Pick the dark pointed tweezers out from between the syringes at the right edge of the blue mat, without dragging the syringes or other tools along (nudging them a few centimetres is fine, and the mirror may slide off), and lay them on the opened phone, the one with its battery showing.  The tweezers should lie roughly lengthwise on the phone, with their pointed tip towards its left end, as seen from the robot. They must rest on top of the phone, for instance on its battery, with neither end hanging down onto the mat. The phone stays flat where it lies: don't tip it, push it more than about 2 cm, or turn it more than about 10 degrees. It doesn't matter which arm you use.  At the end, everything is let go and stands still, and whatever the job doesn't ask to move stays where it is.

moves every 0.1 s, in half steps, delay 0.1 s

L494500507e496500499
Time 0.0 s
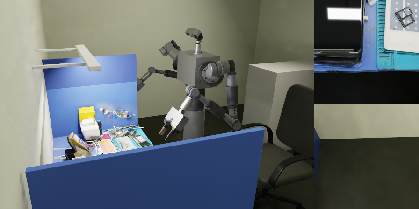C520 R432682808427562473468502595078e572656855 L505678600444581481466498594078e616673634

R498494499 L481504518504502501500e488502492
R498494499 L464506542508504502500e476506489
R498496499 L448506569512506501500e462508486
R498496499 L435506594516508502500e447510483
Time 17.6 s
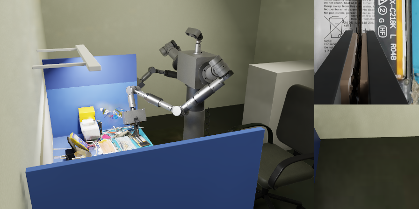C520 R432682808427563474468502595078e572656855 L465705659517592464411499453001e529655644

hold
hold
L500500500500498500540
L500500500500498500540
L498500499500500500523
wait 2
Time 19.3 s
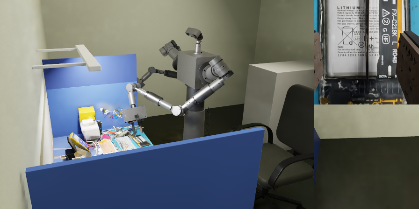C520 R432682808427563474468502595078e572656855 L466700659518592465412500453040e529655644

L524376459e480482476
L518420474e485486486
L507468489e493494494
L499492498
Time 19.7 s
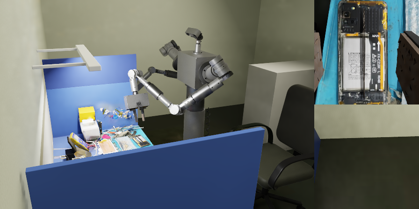C520 R432682808427563474468502595078e572656855 L470675651517592465412499453040e525651639

hold
hold
hold
hold
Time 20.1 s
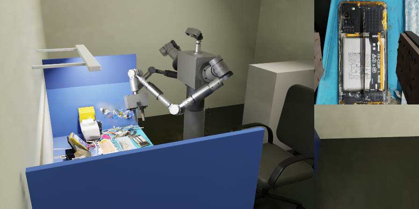C520 R432682808427563474468502595078e572656855 L470675651518592465412499453040e524651639

hold
hold
hold
hold
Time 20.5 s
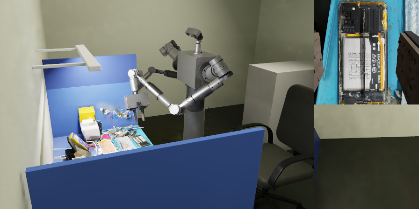C520 R432682808427563474468502595078e572656855 L470675651518592465412499453040e524651639

hold
hold
hold
hold
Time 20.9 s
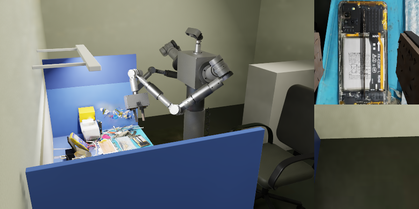C520 R432682808427563474468502595078e572656855 L470675651518592465412499453040e524651639

done
